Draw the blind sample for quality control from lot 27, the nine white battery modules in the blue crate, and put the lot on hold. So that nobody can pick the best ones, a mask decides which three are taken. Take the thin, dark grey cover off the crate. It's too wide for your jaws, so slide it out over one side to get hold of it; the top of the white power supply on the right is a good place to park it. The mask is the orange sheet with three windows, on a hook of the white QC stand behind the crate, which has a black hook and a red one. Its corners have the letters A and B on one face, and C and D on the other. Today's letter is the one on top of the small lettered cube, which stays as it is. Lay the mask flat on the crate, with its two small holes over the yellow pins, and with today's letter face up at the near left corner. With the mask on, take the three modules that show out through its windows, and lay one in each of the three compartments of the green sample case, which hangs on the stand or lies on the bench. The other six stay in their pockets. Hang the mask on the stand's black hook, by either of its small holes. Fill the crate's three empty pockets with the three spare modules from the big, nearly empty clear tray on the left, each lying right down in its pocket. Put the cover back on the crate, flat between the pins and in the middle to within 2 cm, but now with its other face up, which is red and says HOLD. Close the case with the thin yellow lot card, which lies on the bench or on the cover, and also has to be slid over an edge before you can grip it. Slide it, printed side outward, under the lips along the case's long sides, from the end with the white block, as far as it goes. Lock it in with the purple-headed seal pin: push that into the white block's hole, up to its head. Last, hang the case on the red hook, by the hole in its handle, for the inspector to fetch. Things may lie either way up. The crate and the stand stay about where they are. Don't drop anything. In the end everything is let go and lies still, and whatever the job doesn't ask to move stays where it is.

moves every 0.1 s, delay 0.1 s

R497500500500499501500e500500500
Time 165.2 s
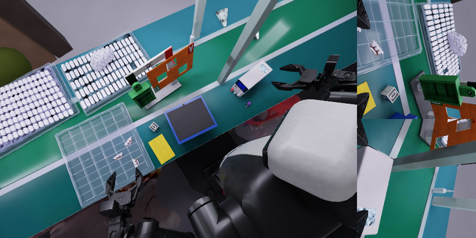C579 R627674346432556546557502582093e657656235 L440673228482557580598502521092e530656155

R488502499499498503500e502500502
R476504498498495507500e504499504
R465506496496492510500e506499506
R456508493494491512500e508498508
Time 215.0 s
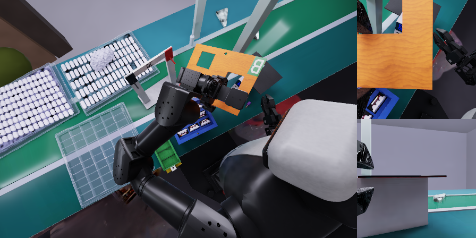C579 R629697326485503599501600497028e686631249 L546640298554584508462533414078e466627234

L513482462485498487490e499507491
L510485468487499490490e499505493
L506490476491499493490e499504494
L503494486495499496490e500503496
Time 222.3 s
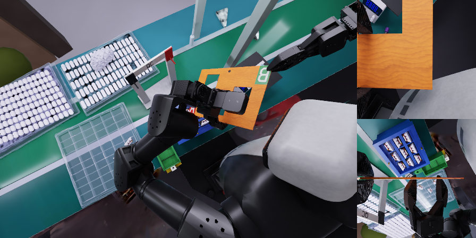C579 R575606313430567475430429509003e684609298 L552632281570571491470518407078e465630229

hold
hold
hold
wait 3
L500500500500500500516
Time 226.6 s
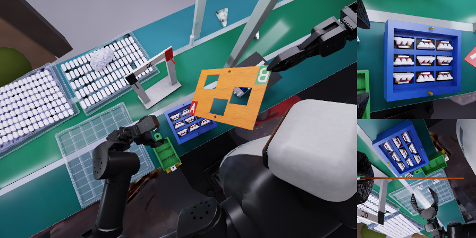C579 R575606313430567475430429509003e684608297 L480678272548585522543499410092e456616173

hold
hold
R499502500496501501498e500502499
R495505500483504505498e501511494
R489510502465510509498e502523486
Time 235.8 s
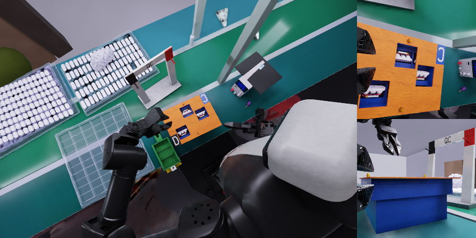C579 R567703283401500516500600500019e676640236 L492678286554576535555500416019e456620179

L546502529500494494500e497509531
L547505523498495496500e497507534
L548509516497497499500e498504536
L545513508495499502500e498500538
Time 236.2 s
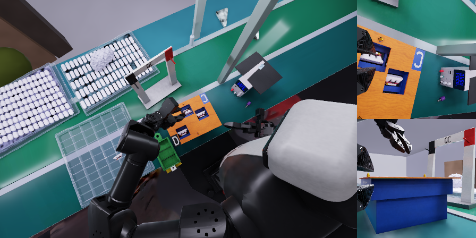C579 R567703283401500516500600500019e676640236 L509680297556572541564495423019e455623191

L541517498493500506500e498495540
L534520489492502510500e498490540
L525522480492505513500e499486540
L513523475492506517500e500483538
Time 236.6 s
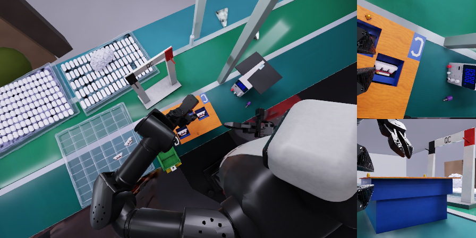C579 R567703283401500516500600500019e676640236 L523688295547581534565493424019e454621206

L500523470492507520500e501480537
L490519469494509521500e502477533
L479516470495509522500e502476529
L473511471495509522500e503476526
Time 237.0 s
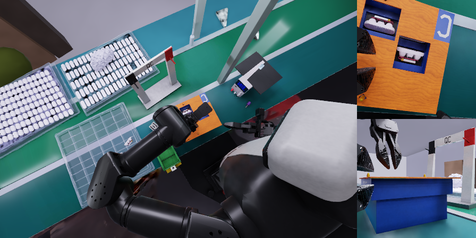C579 R567703283401500516500600500019e676640236 L521696283525594522559503419019e454613220

L470506476496509520500e504478523
L470502481497509518500e503479518
L472500484497507515500e503482514
L479499489498505511500e503487510
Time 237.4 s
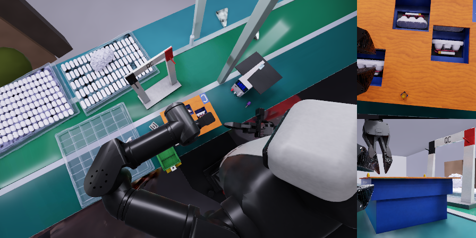C579 R567703283401500516500600500019e676640236 L510699274501599515548512413019e455605228

L487499494499503507500e502492506
L495499497500502503500e501496503
hold
hold
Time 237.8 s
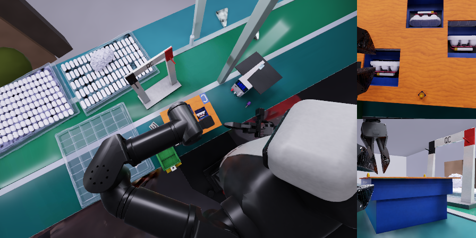C579 R567703283401500516500600500019e676640236 L505699272493599514543515411019e456602230

hold
hold
L500506499
L500512497
L501513494e501494503
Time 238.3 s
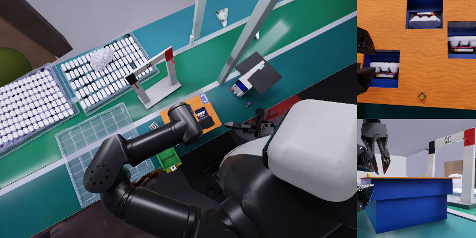C579 R567703283401500516500600500019e676640236 L505700272493599515543516411019e456602230

L501513496e502489506
L497514499
L497510499
L500508498
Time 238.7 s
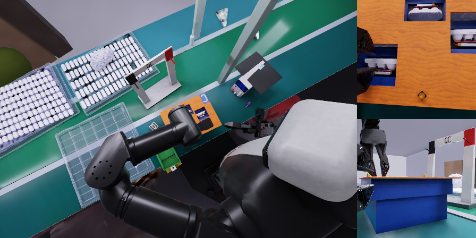C579 R567703283401500516500600500019e676640236 L505705271493599514543516411019e456601231

L501508500e503490508
L501507499e503487509
L497503500
L498501500
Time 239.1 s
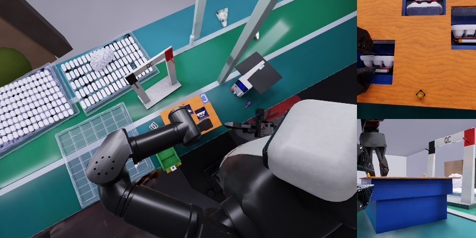C579 R567703283401500516500600500019e676640236 L505707271494599514543515411019e457599233

hold
L499501500500500500481
L499501500500500500481
L499501499499500500487
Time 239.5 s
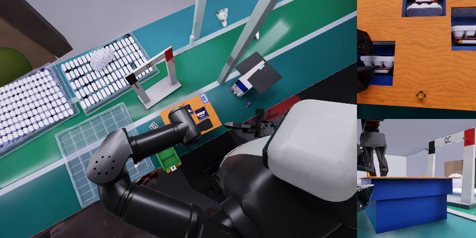C579 R567703283401500516500600500019e676640236 L505707271493599515543516411010e457598233

L500502497498500500494
L500502497499500500494
L500502497499500500494
L500496497
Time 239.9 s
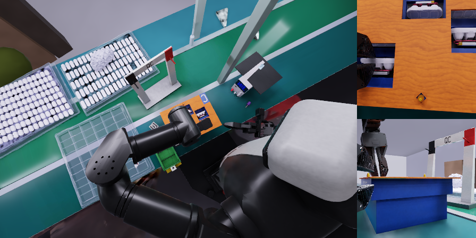C579 R567703283401500516500600500019e676640236 L505707272493599514543516411007e457598233

L500490497
L499485500
L499484503e501480503
L500488502e502481504
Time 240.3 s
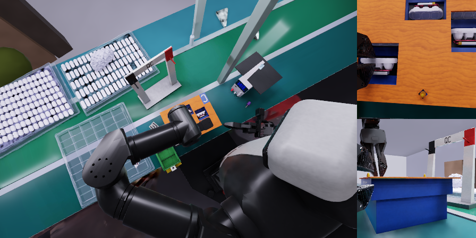C579 R567703283401500516500600500019e676640236 L505703271494599513543515411007e457595233

L499489502
L499487501
L499485502
L499484502
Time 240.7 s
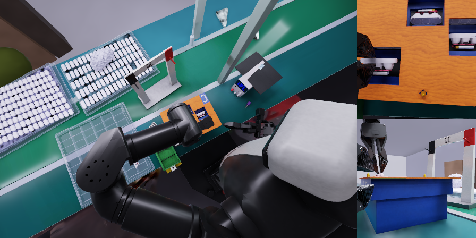C579 R567703283401500516500600500019e676640236 L505698271494599513543515411007e457589233

L500489501e502484501
L500495501e503487502
hold
hold
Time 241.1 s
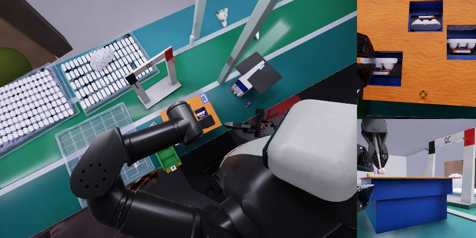C579 R567703283401500516500600500019e676640236 L504695272494599514543515411007e457585233

hold
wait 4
L496500499e498499497
L485500495500499501494e493498485
L470499489500497501494e486498470
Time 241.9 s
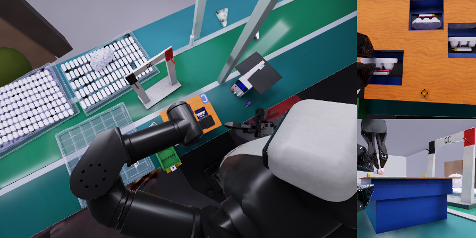C579 R567703283401500516500600500019e676640236 L504695271493599513543515411007e457584231

L460499481499496501494e482499455
L458498475498495500494e482500446
L461497472498494499494e485503442
L467496472499494499494e490505442
